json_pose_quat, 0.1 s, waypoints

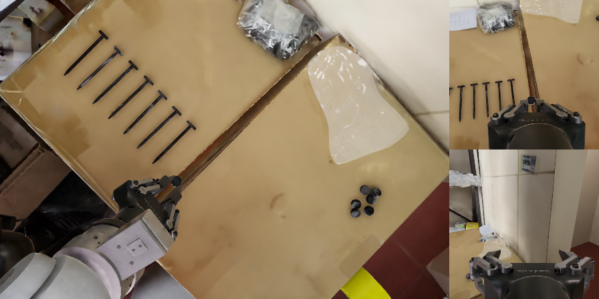R 420 -334 205, 93 27 -25, 27 -96 0, 102. L 514 139 87, 27 -36 -89, -80 -61 0, 13. Camera 596 150 729, -5 -12 -99, 1 -99 12
{"right": {"position": [0.420, -0.334, 0.205], "rotation": [0.086, -0.784, -0.108, -0.605], "gripper": 0.102}, "left": {"position": [0.514, 0.139, 0.087], "rotation": [0.105, 0.871, -0.432, 0.209], "gripper": 0.013}}

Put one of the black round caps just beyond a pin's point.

{"left": {"position": [0.521, 0.177, 0.050], "rotation": [0.093, 0.897, -0.375, 0.216], "gripper": 0.000}}
